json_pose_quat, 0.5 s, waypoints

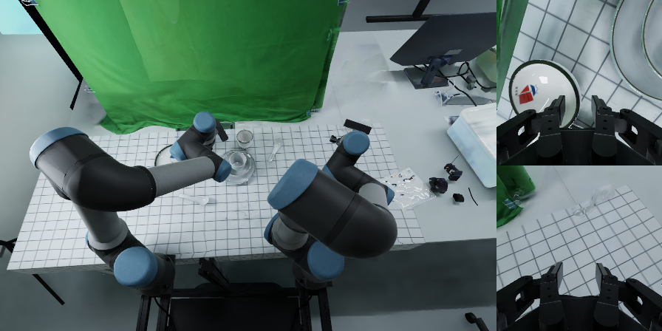R 456 -470 169, 50 -25 -83, -45 -89 0, 42. L 515 116 68, 21 12 -97, -85 -47 -24, 34. Camera -118 -45 1088, 47 -2 -88, -3 -100 1
{"right": {"position": [0.456, -0.470, 0.169], "rotation": [0.066, 0.931, -0.219, 0.283], "gripper": 0.042}, "left": {"position": [0.515, 0.116, 0.068], "rotation": [0.105, -0.854, 0.506, -0.060], "gripper": 0.034}}

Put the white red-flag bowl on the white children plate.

{"left": {"position": [0.518, 0.119, 0.051], "rotation": [0.107, -0.854, 0.506, -0.061], "gripper": 0.000}}
